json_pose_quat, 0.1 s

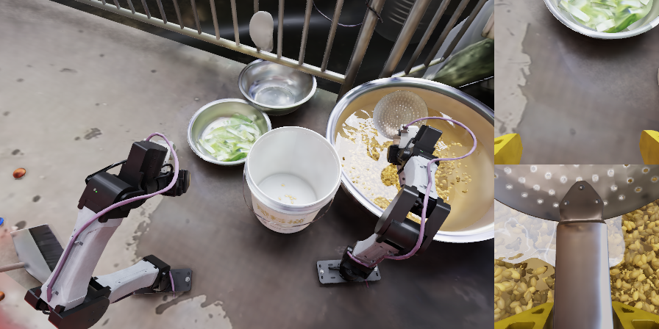R 359 -538 84, 61 -28 -74, -25 -96 15, 30. L 219 218 259, 62 -11 -78, -18 -98 0, 71. Camera -146 8 896, 52 0 -85, -5 -100 -3
{"right": {"position": [0.359, -0.538, 0.084], "rotation": [0.116, 0.929, -0.094, 0.339], "gripper": 0.030}, "left": {"position": [0.219, 0.218, 0.259], "rotation": [0.029, 0.939, -0.086, 0.330], "gripper": 0.071}}

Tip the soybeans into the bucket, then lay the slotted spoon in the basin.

{"right": {"position": [0.379, -0.558, 0.074], "rotation": [0.086, 0.922, -0.128, 0.355], "gripper": 0.000}, "left": {"rotation": [0.030, 0.939, -0.086, 0.331]}}
